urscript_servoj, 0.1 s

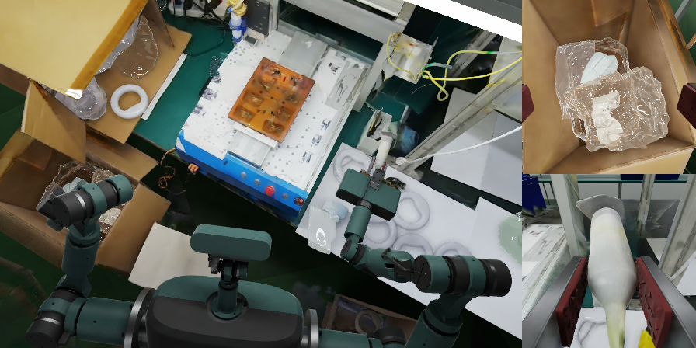R joints 91 88 98 127 26 -69 -10, 483 -351 301, 91 -30 -28, -32 -95 -1, 26. L joints -99 109 148 -146 57 30 93, 314 584 106, 34 55 -76, 85 -53 1, 86. Camera 132 -67 1275, 28 4 -96, 13 -99 0
servoj([1.5799, 1.5335, 1.7164, 2.2103, 0.4491, -1.2016, -0.1778]) # right
rq_move(178) # right
servoj([-1.7296, 1.9110, 2.5828, -2.5541, 0.9874, 0.5291, 1.6216]) # left
rq_move(0) # left

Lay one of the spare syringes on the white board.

servoj([1.4604, 1.5512, 1.6283, 2.3463, 0.3554, -1.3930, -0.0117]) # right
rq_move(228) # right
rq_move(2) # left
